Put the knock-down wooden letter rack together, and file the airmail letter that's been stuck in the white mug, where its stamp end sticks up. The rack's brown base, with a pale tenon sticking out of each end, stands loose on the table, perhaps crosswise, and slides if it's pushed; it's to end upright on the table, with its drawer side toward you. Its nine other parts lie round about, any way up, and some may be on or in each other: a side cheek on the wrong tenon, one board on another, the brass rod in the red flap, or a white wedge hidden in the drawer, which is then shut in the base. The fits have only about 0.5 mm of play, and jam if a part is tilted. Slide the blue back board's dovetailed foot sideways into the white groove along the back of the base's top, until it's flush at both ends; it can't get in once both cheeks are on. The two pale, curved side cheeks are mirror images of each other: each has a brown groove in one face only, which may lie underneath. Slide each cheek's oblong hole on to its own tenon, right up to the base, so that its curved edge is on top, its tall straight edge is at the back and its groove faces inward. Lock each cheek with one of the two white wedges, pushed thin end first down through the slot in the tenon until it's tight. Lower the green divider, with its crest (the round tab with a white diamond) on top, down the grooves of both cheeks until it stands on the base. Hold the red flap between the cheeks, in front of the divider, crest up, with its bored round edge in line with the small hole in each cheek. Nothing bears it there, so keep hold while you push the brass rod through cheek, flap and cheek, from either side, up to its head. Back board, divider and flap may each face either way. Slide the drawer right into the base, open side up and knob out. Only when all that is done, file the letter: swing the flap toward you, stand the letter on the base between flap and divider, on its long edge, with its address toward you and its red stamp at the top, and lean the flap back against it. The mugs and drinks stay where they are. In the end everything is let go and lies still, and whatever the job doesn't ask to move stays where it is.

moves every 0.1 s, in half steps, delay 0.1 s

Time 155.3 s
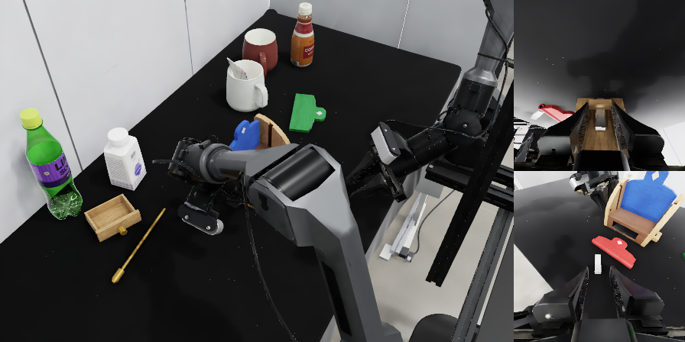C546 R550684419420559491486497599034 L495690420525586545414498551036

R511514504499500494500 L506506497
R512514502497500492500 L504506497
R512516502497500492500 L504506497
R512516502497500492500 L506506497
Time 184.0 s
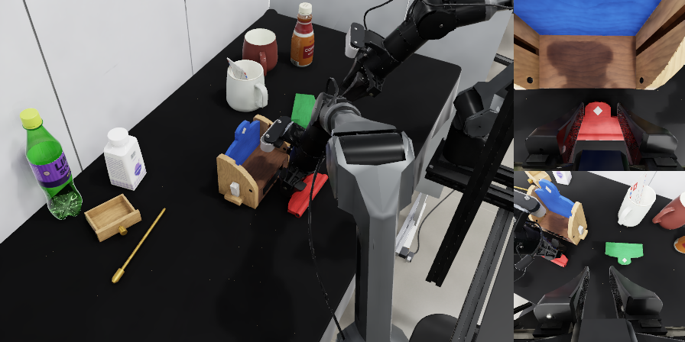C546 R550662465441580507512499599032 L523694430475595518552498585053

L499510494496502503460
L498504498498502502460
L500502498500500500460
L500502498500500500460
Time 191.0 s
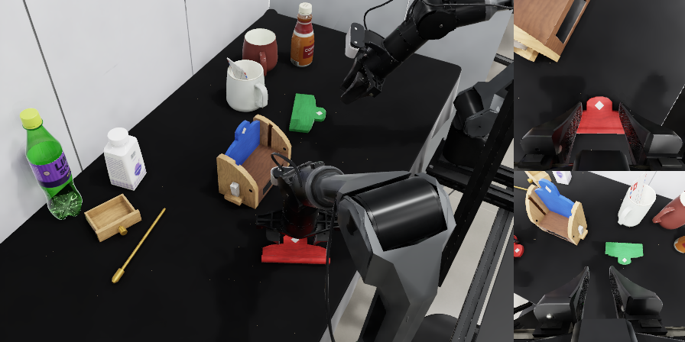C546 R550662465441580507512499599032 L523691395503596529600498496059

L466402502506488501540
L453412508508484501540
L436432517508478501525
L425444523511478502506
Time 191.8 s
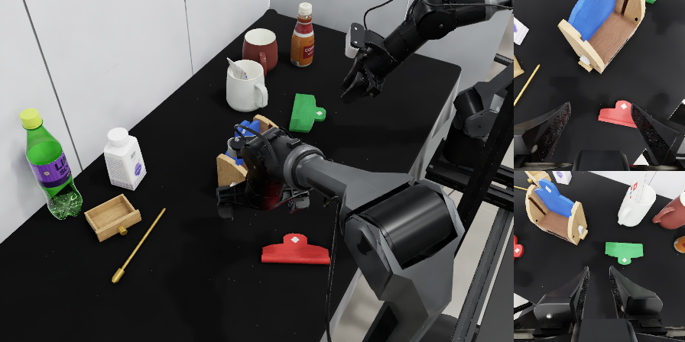C546 R550662465441580507512499599032 L504675399495594534599499516099

L440474518511484502500
L438476516511484502500
L428478516511484504500
L414478518511480504500
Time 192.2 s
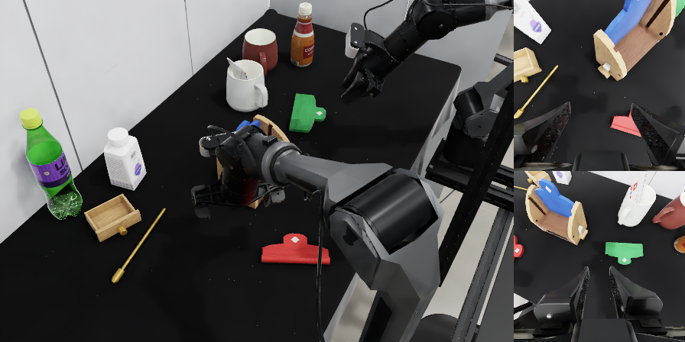C546 R550662465441580507512499599032 L493675400491593536596499526099

L436478515511486504500
L435480511511486504500
L426482508511484506500
L412484508511482506500
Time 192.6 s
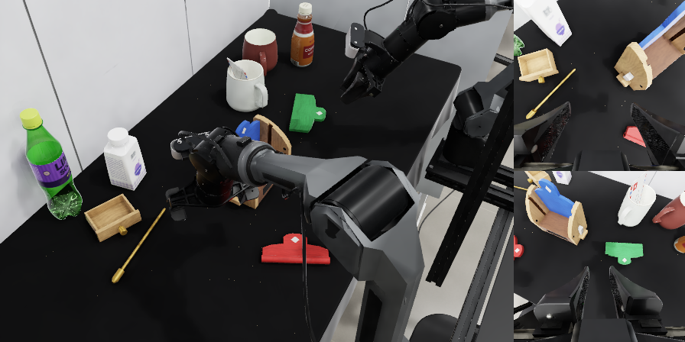C546 R550662465441580507512499599032 L482675401487592538593499535099

L435482509509486507500
L434484505509486507500
L427486502509484507500
L413490500511482506500
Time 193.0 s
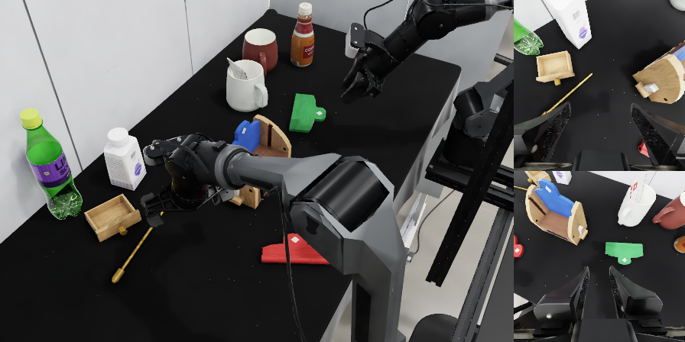C546 R550662465441580507512499599032 L471677400482591538590499544099

L433486501509486507500
L435488499509488507500
L431490497509486507500
L429492498509486507500
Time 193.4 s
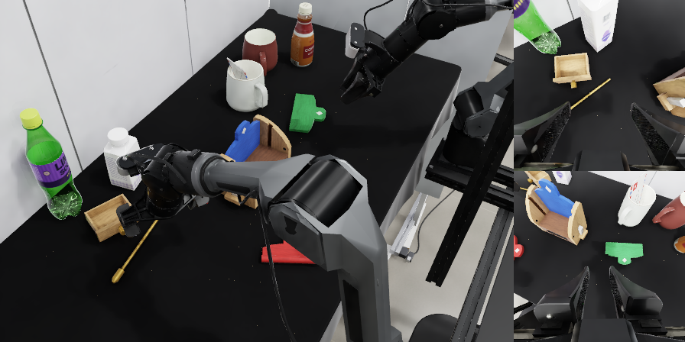C546 R550662465441580507512499599032 L460680399478589539586499551099

L433494497510486509500
L443492499508490509500
L452488502507492507500
L464482504507496507500
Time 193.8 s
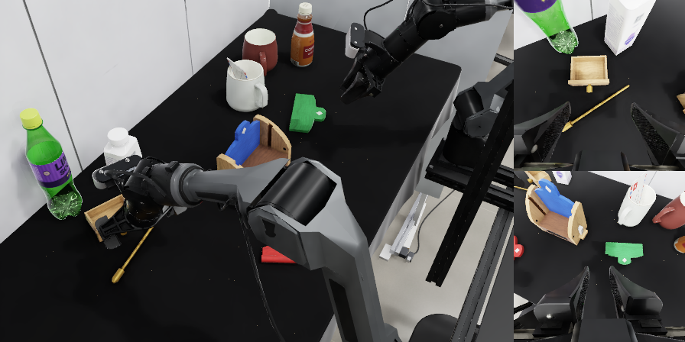C546 R550662465441580507512499599032 L450684396473588538582499558099

L471482507507496505500
L475482506505496505500
L475482508505498505500
L475482506505498505500
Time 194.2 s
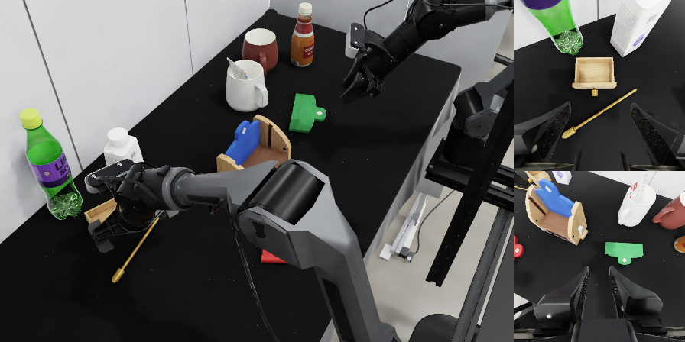C546 R550662465441580507512499599032 L448686397473588539581499559099

L481478507505498507500
L481478509505498507500
L481480509505498505500
L485482509505498505500
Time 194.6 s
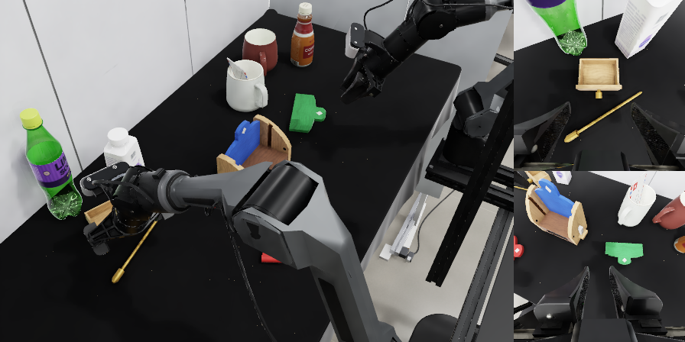C546 R550662465441580507512499599032 L446687397472588539580500560099

L487478508505500505500
L487474510505500505500
L491474508
L491474508
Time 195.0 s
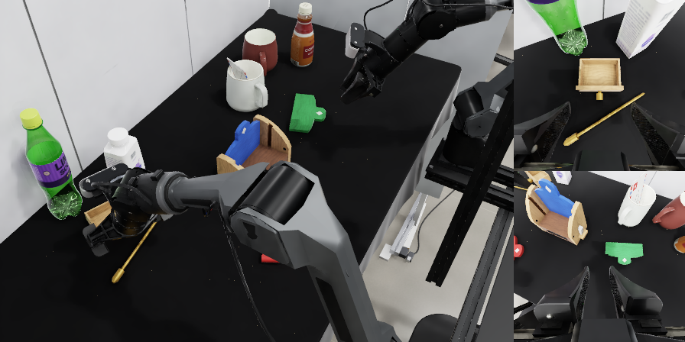C546 R550662465441580507512499599032 L445688397471588539580500560099

L491472508505500503500
L491472508505500503500
L495476507
L499484504
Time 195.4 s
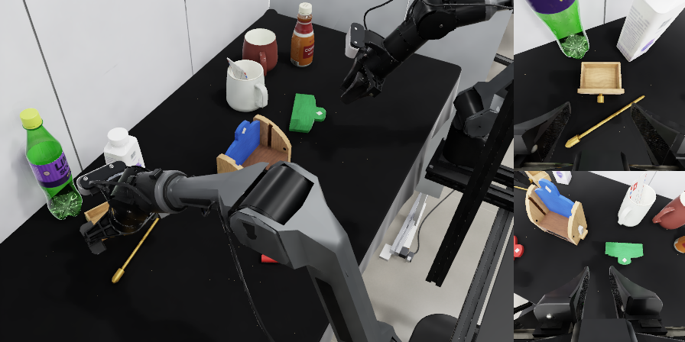C546 R550662465441580507512499599032 L444687397470587540580500560099

L502488502
L502492500
L500494500
hold
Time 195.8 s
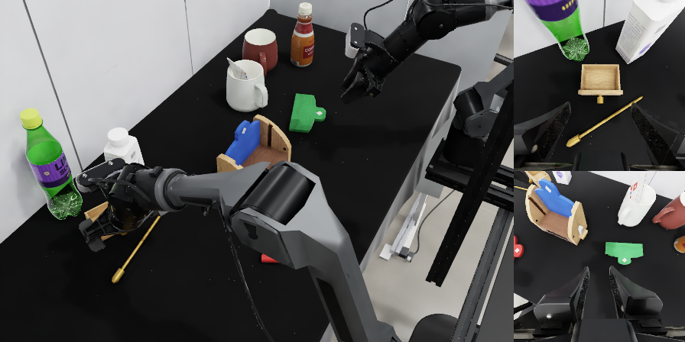C546 R550662465441580507512499599032 L444685398470586540580500560099

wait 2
L497508505
L495516509
L492528515
L488538516
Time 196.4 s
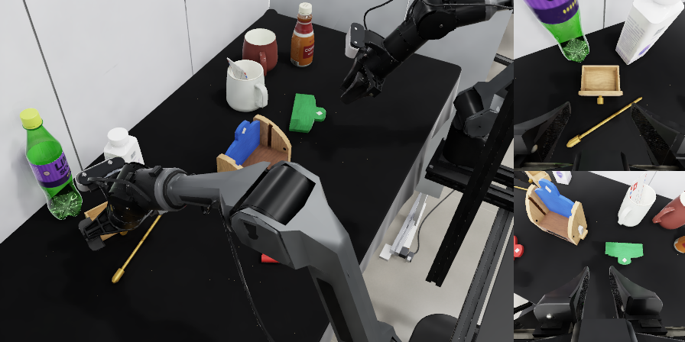C546 R550662465441580507512499599032 L443686398470586540580499560099

L488540516
L492532515
L492526515
L492524515
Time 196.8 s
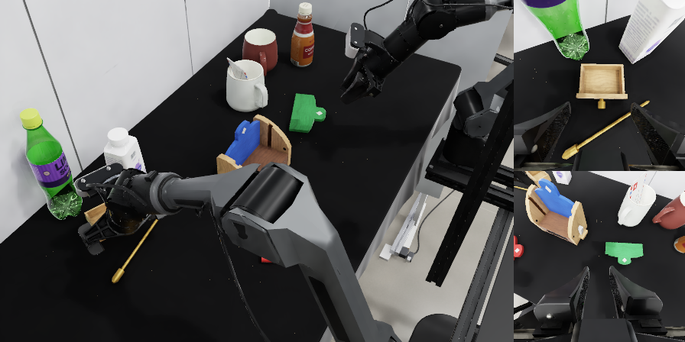C546 R550662465441580507512499599032 L442690399470587540580499561099

L492524515
L494524515
L496520513
L498518511
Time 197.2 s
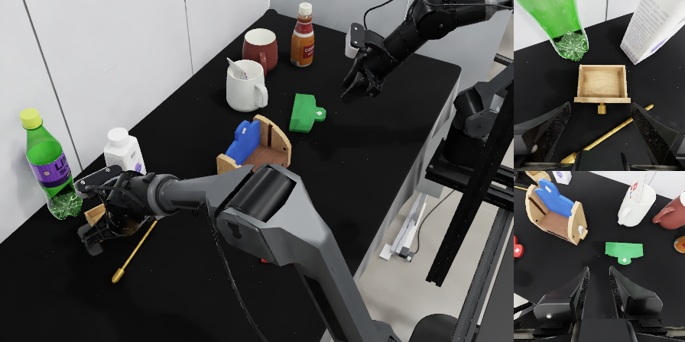C546 R550662465441580507512499599032 L441692401470587540580499561099

L498516511
L497514509
L499512508
L499510506
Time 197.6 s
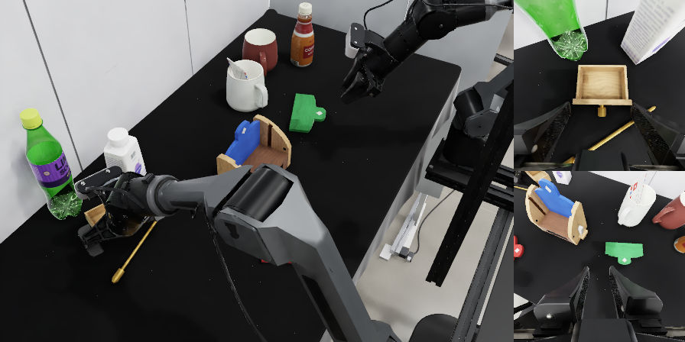C546 R550662465441580507512499599032 L441694401470587540580499561099

L499510506
L499510506
L501508506500502502460
L501504504500502500460
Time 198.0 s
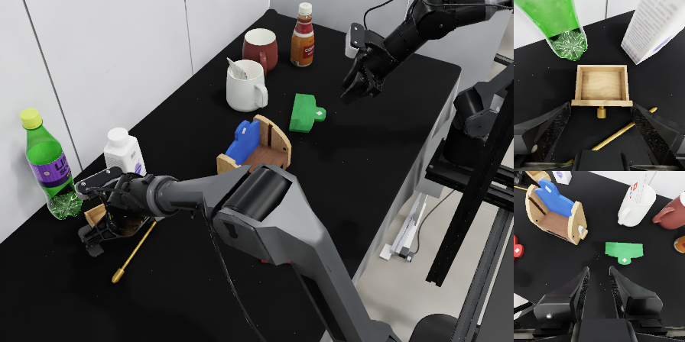C546 R550662465441580507512499599032 L440694402470586540580500560087

L500502502500500500460
L502502500500500500460
L502502500500500500460
hold
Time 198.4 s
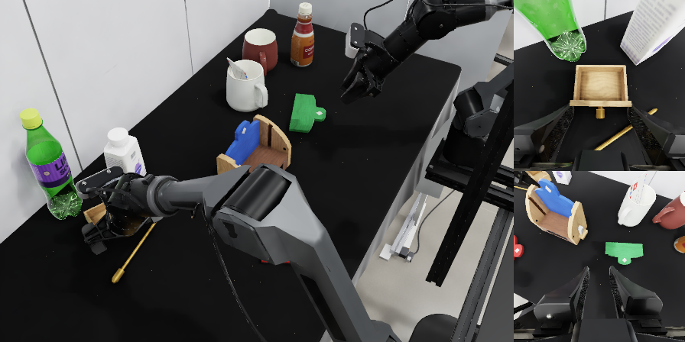C546 R550662465441580507512499599032 L440694402470586541580500560087

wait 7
L502490500
L500478500
L502458500
L504438499
L511418506
L518408511500500500490
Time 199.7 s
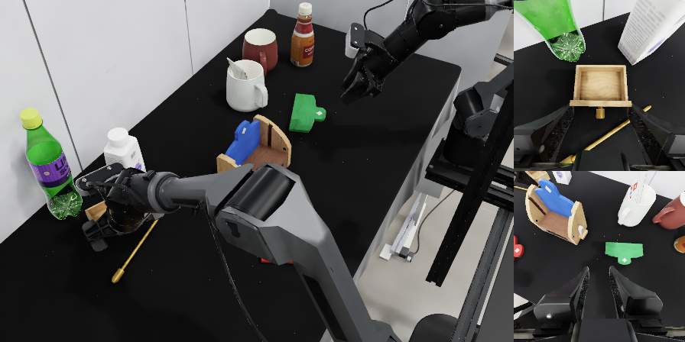C546 R550662465441580507512499599032 L442690402471587540580499560087

L536412520
L551418524499500496490
L561430528499498496490
L566438532499498496490
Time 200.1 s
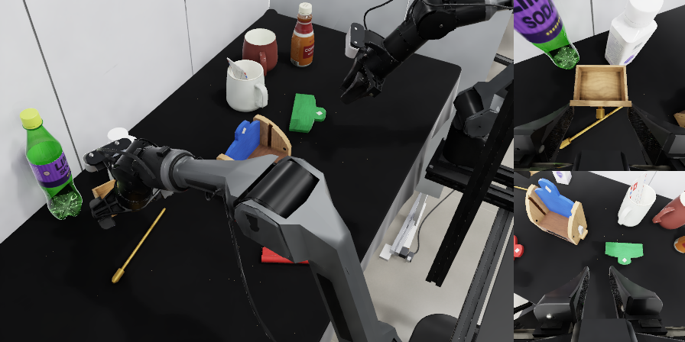C546 R550662465441580507512499599032 L450679406473588540581498559087

L559446529
L559450527500496498490
L563454526
L567456525499494496490
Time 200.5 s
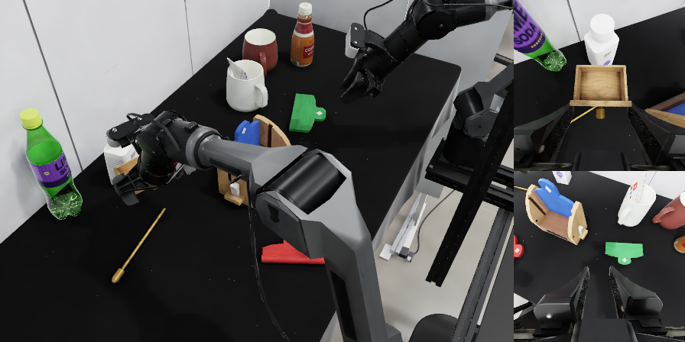C546 R550662465441580507512499599032 L460671412474588540580497560087

L569454527502494498490
L571454527502494498490
L571456527504494499490
L571458525504494499490
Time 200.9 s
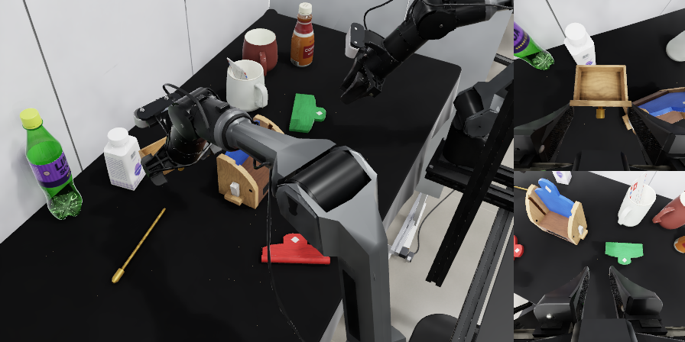C546 R550662465441580507512499599032 L472665418475588541579494561087

L571458525504492499490
L569458523506492499490
L571460523506492499490
L572460521508492499490
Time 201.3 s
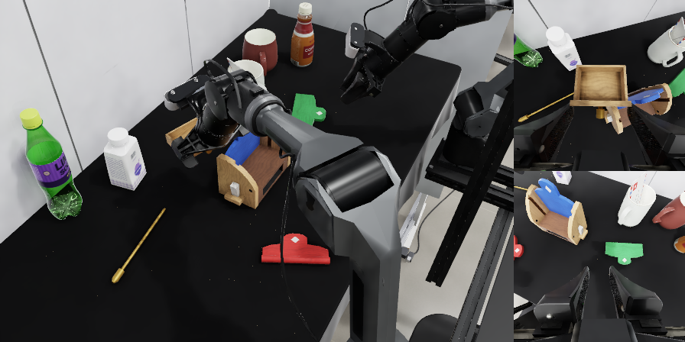C546 R550662465441580507512499599032 L485660424475587543578492563087

L572464521508490499490
L574466518508490497490
L576470518508490497490
L574472516508490497490
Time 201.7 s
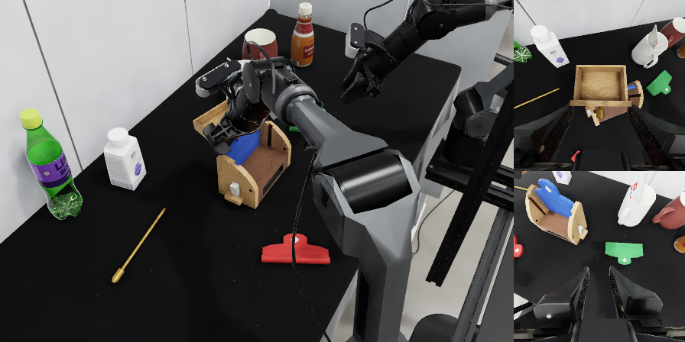C546 R550662465441580507512499599032 L498656428475586546575487565087

L575478514508490497490
L577484510507490495490
L576488508507490495490
L576502504505490493490
